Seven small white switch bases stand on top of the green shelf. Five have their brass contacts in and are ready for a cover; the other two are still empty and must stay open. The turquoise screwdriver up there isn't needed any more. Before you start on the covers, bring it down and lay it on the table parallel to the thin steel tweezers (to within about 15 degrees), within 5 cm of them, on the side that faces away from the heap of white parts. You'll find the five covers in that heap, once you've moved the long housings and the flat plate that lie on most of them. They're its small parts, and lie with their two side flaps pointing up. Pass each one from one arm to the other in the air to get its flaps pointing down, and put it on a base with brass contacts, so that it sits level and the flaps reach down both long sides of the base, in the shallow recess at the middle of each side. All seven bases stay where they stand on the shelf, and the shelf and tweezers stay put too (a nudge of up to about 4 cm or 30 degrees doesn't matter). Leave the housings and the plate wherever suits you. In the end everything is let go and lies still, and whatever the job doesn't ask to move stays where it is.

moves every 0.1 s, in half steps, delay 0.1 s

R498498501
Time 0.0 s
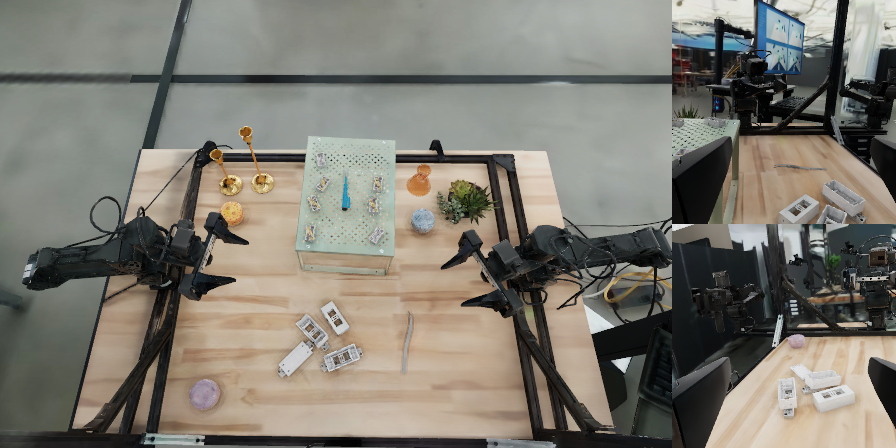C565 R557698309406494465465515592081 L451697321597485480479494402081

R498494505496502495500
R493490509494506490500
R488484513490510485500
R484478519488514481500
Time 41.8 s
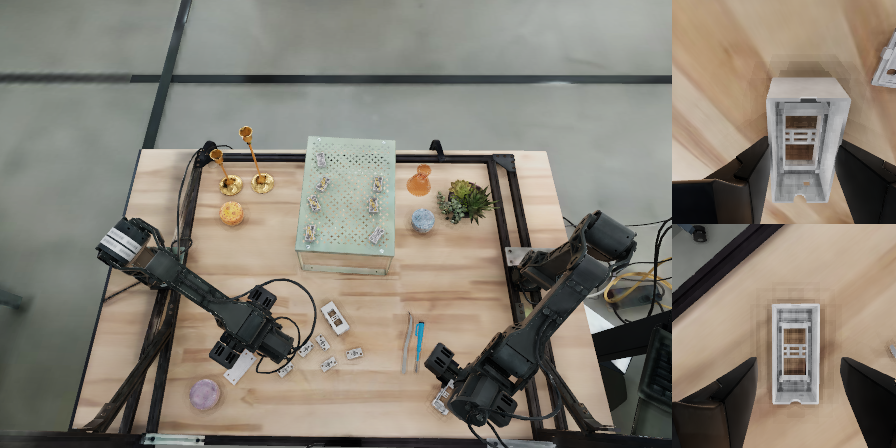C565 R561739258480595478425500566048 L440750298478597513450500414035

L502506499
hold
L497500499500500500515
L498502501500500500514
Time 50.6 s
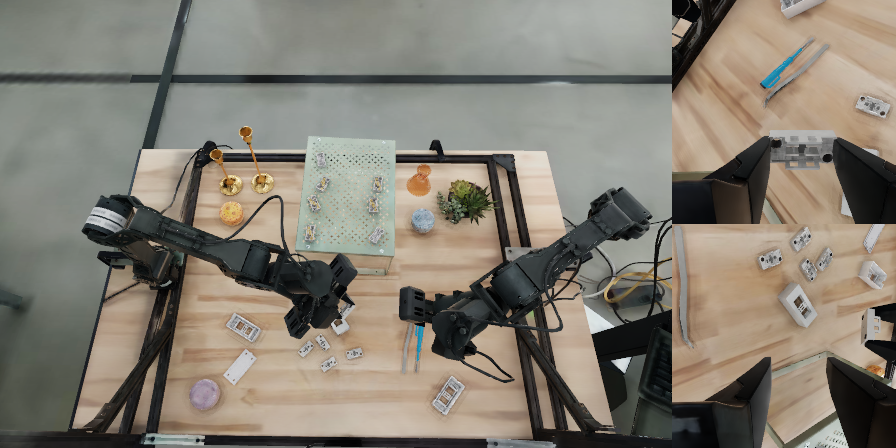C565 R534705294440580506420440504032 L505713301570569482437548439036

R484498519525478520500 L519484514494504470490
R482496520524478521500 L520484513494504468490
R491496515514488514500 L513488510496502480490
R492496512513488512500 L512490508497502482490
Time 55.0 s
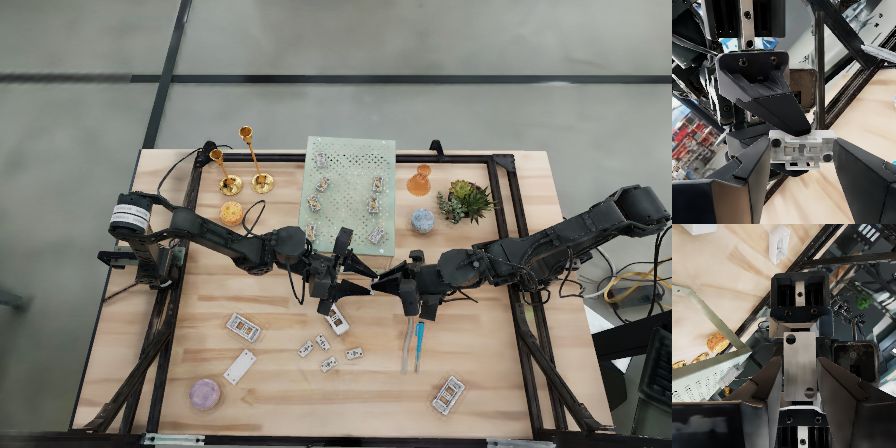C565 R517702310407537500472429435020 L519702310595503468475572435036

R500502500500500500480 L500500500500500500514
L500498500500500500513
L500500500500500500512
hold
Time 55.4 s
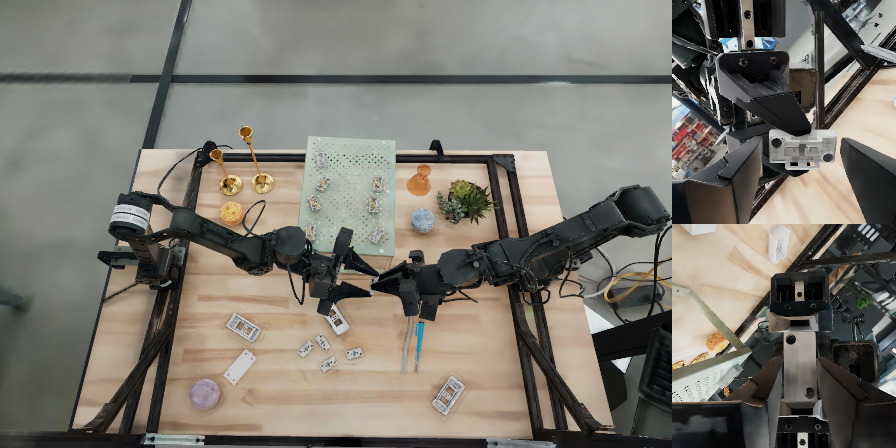C565 R517702310407537499473429435020 L519702310595503468475572435046

L496498502
R503498501 L493502503
R506500498 L485500506
R507498497 L481500506
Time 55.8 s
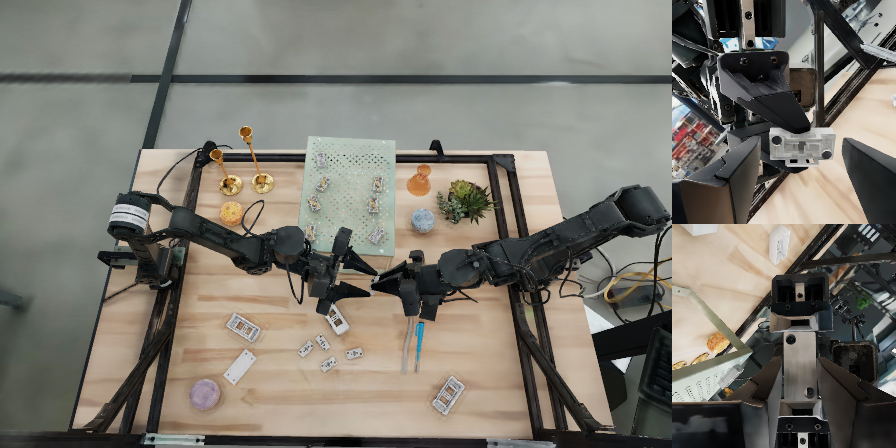C565 R517703310407537499473429435020 L518702311595503468475572435047

R509496501493506499490 L476504505495496504500
R511498506487510499490 L474510504493490509500
R510496509482512499490 L472512501491488510500
R507498506488508498490 L483506500496494506500
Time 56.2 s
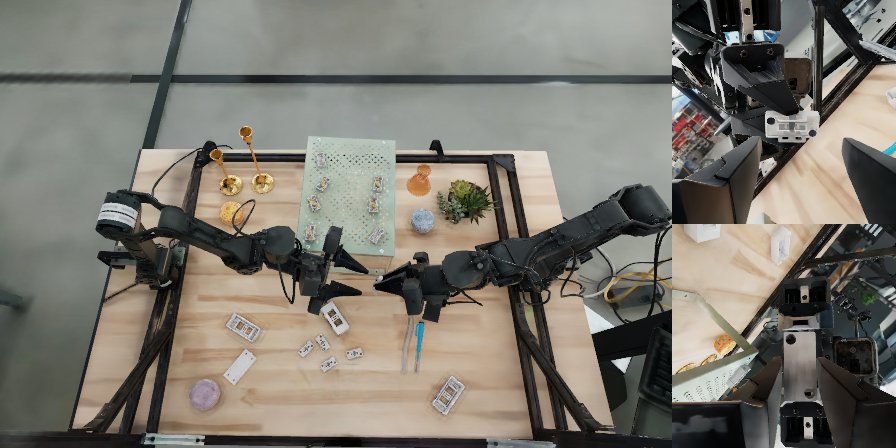C565 R519702310407538501469426440020 L513703312596506472476569432047

R503500512483512496490 L488512496491490510500
R501500519474520495490 L488518492487484516500
R502500525468524496490 L486522486486480519500
R501500523468524496490 L485522489486480519500
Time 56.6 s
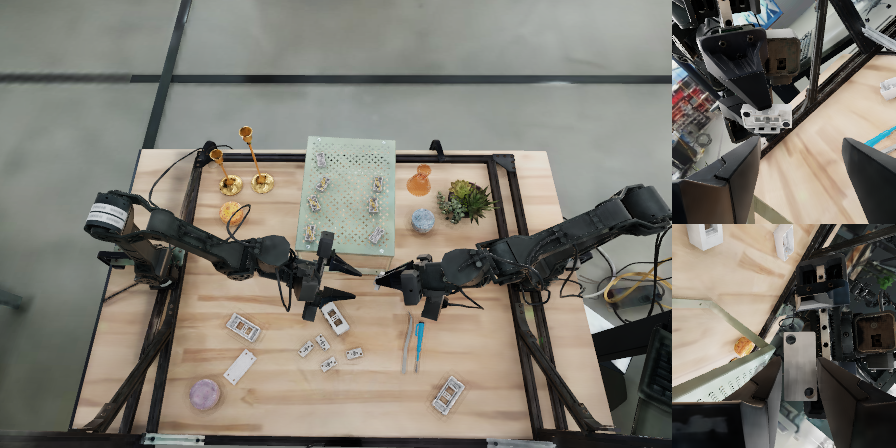C565 R520703312409541505461420455020 L510706310597512480477563426047

R501500523468524496490 L487522488484478519500
R501502523467524494490 L485524489485478521500
R502504525467524494490 L487520488486480519493
R501502523468526496490 L487520488486480519493
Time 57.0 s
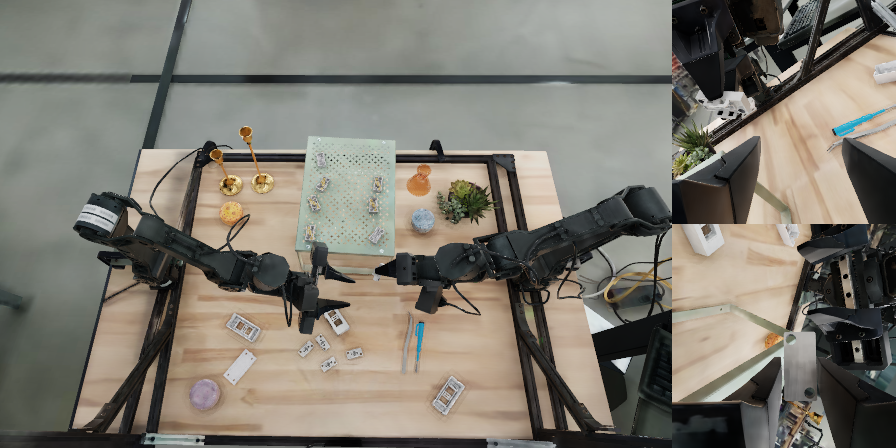C565 R520703317412546511453414480020 L507710308597524492480553417047

R503502523469526498490 L487522488484480519490
R503502523470526499490 L485520489484478519494
R501502523470528499490 L484520487483480518492
R501502523470530499490 L487520488485478517495
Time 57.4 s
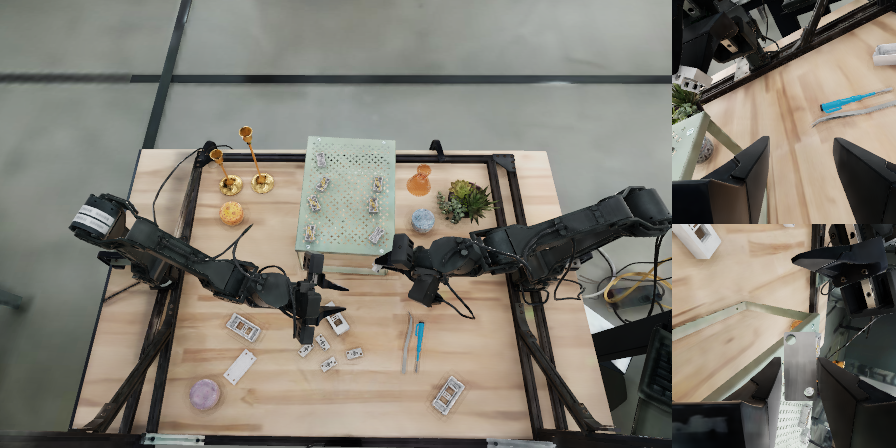C565 R520703321415551516450414508020 L504715306593537504487542410036

R501502523470528499490 L486522486486480519495
R501500523471528499490 L485522491486478519500
R501502523471528499490 L485522489484480519500
R501502523470528499490 L487522488484478519500
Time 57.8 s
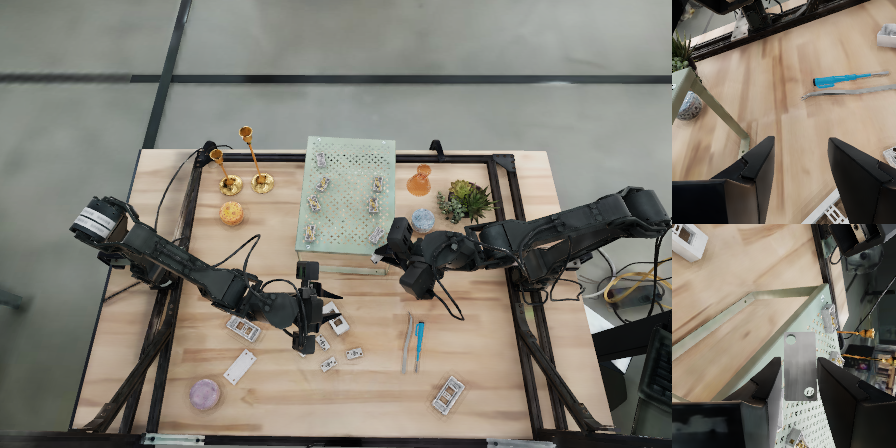C565 R520703326420555522453419535020 L501719303587549513496532405031

R501502523472530501490 L485520484484480519500
R501500523473532502490 L484520487484480519500
R503500523473532502490 L484522487486480519500
R502502525473532502490 L487522488486478519500
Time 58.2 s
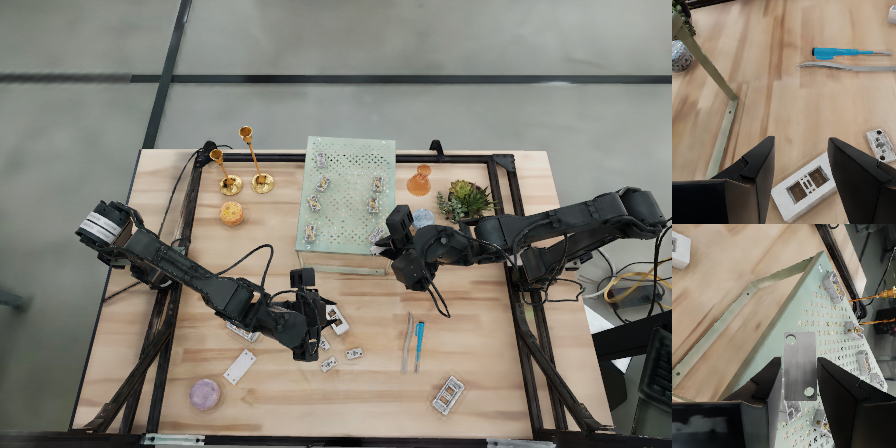C565 R520703331425560528464428559020 L497723301577561519507522403031

R501504523475532502490 L486524486486480519500
R503502523476532503490 L486520486484480519500
R503502523474532504490 L484522487484480519500
R501502523474532504490 L484524487484480519500
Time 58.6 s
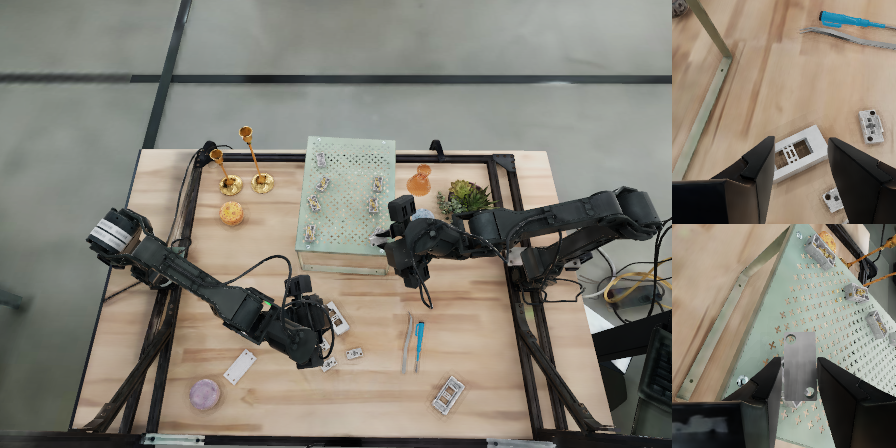C565 R520704336431564533480440577020 L494727298565572523519514403031

R501500523476532503490 L484524487484480519500
R501500523476532505490 L484522487484478519500
R500502522478532505490 L486520486486478519500
R501502523479534506490 L485522484486480519500
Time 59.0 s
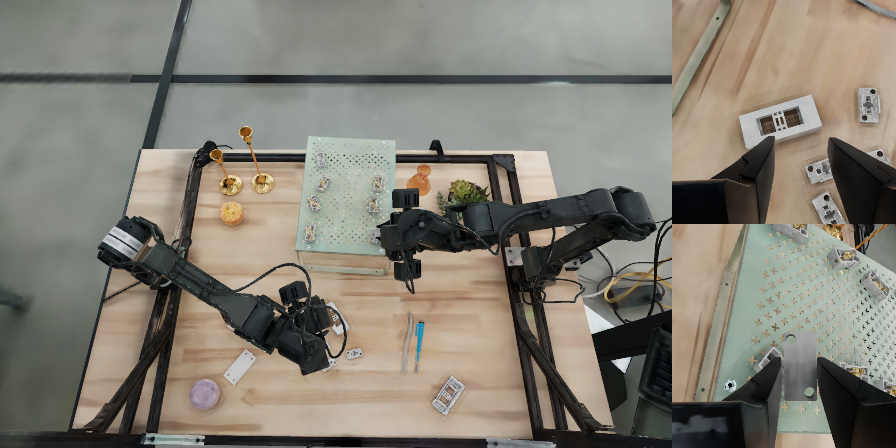C565 R520704341437568536501454589020 L491732296551582524532508406031

R503502523479534506490 L482524483484480519500
R503502523479534506490 L485522484484480519500
R503502523479534506490 L483520485484480519500
R501502523481536506490 L486520486484480519500
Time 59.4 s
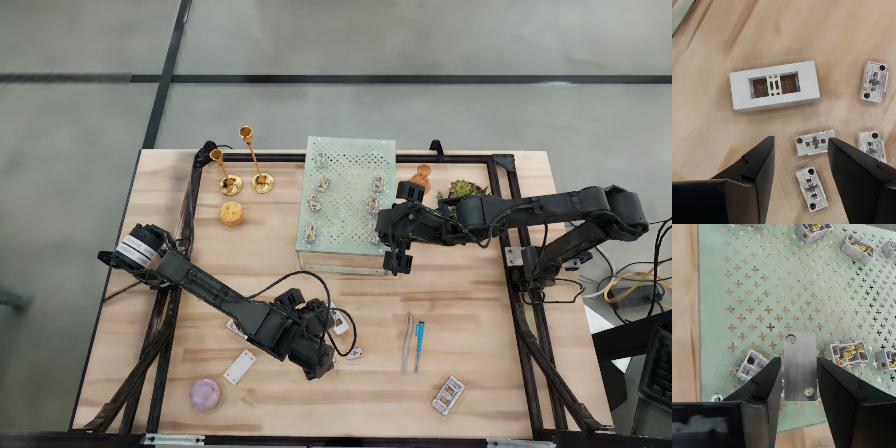C565 R520704346443572540524467591020 L488736292537590522545503411031

R501502523481536506490 L483522485484480519500
R502502521481534506490 L483522485484478519500
R503504523481534508490 L483522485484480519500
R500502522484534509490 L485520484486480519500
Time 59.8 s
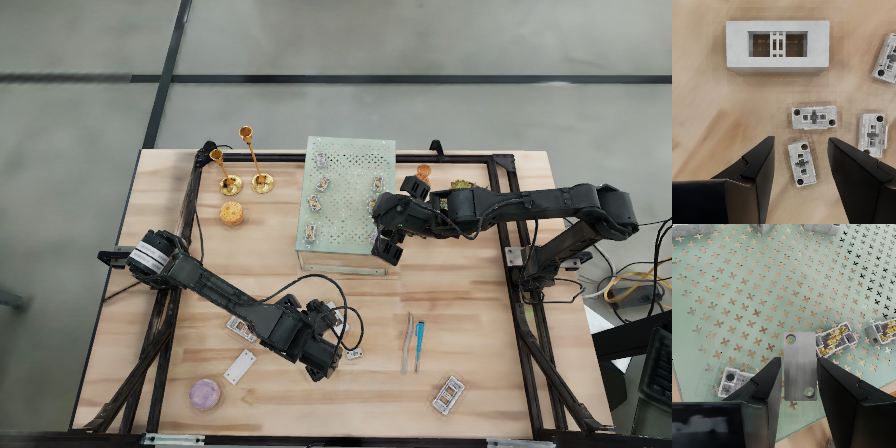C565 R520705351451575544547481586020 L485740290521596516557501418031

R499500513490522506490 L490514491492488512500
R501498513491522506490 L492512490491488510500
R502502514489524505490 L490516491490486513500
R502500514490524506490 L489516489490488513500
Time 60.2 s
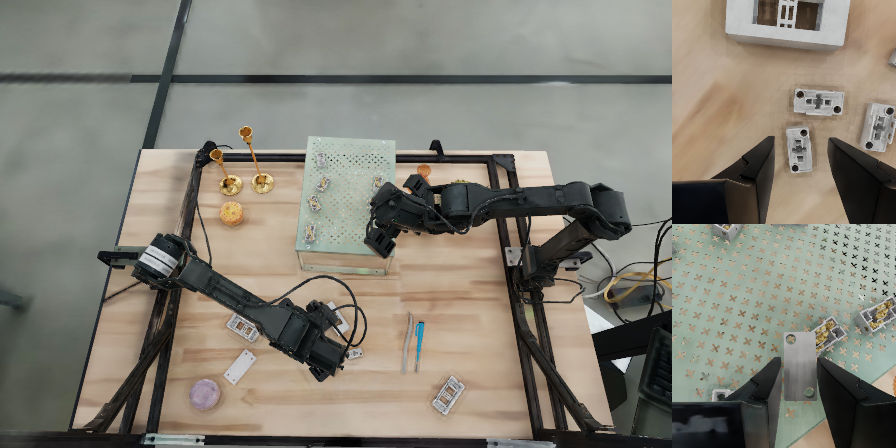C565 R520705355456577546562489577020 L483743288512599511565501424031

R502500514491522506490 L491514493492488512500
R502500514490524506490 L491512493492488512500
R500500515490524506490 L493510492491488510500
R502502514491522506490 L495508493494494507500
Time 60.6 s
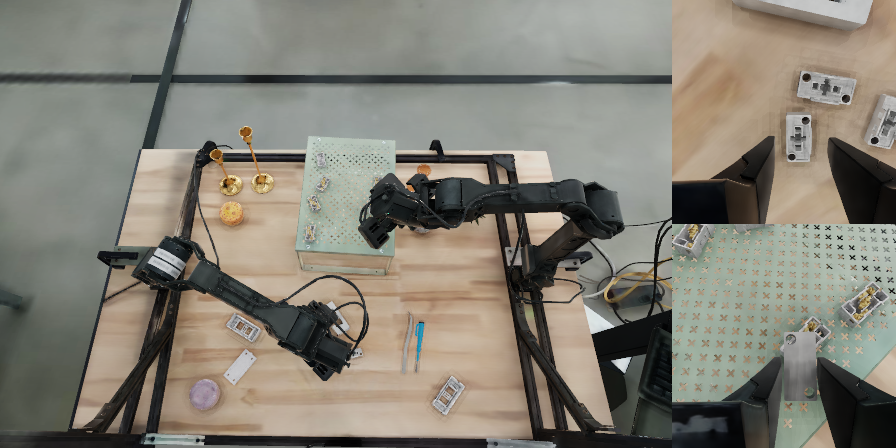C565 R521705358461578548575497566020 L481746286503600506572502431031

R501500513491522506490 L496504495497496503500
R501500513493520503490 L497502497497496503500
R500500511493516503490 L497504499
R500498511495516504490
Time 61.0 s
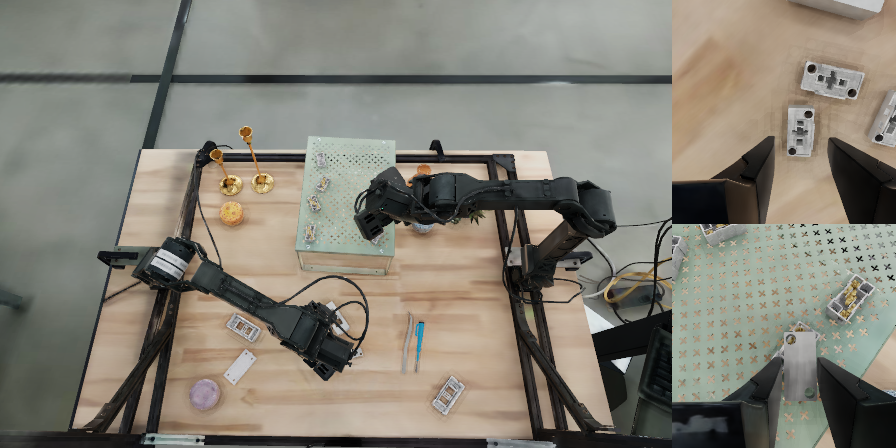C565 R521706361465580549584503555020 L480746285500600503574503433031

R500500511495516504490
R501502508493516505490
R501500508495516504490
R501500508495514504490
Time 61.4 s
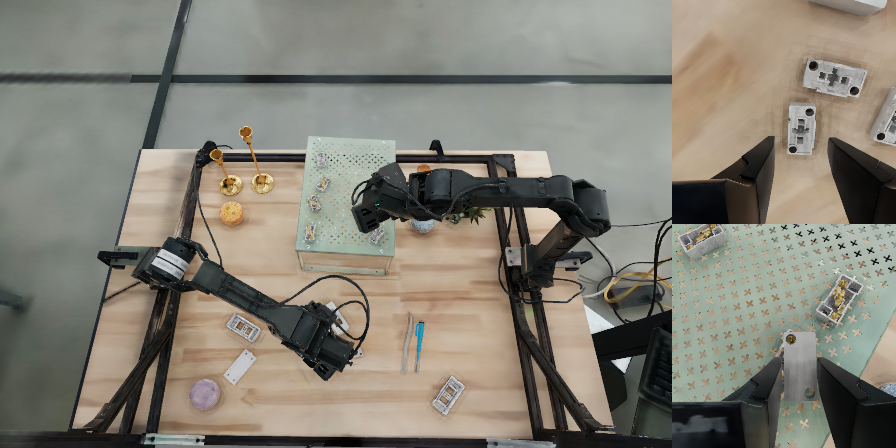C565 R521706363468581549589507545020 L480747285499600503574503433031

R499498509495514504490
R499500509497516503490
R501500508495516504490
R502500510496516506490
